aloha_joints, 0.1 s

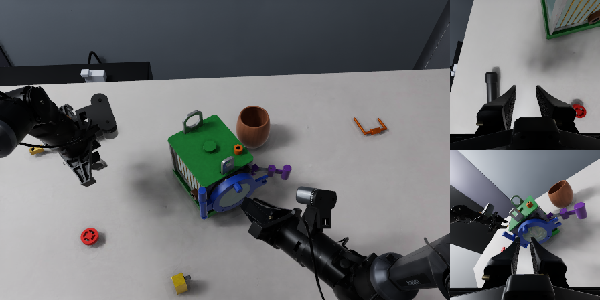R joints 44 105 -21 -1 -65 47, 307 -54 114, 76 61 -24, 30 -64 -71, 21. L joints -11 117 -87 -15 51 77, 453 241 86, 29 -22 -93, -92 -33 -21, 39. Camera -8 16 719, 59 -4 -81, -6 -100 0
[-0.190, 2.036, -1.522, -0.255, 0.885, 1.341, 0.39, 0.776, 1.829, -0.368, -0.015, -1.143, 0.825, 0.21]

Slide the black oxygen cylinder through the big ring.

[-0.129, 2.156, -1.690, -0.284, 0.913, 1.411, 0.39, 0.776, 1.829, -0.368, -0.015, -1.143, 0.825, 0.21]
